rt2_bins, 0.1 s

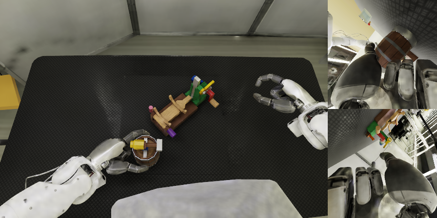R 546 -247 146, 29 82 -49, -95 32 -2, 29, tips -41 -78 199, -37 -112 198, -18 -77 99, 1 -78 93, 19 -85 82. L 355 118 69, -1 -87 -49, 100 0 -1, 92, tips -62 49 199, -64 155 198, -21 74 101, -1 77 95, 18 83 84. Camera 176 52 786, 42 0 -91, 1 -100 0

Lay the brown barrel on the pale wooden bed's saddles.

0 128 128 128 128 128 128 170 128 128 128 128 128 128 128 128 128 128 128 128 128 128 128 128 128 129 128 128 126 35 129 130 128 129 126 129 128 128 128 128 128 128 128 128 128
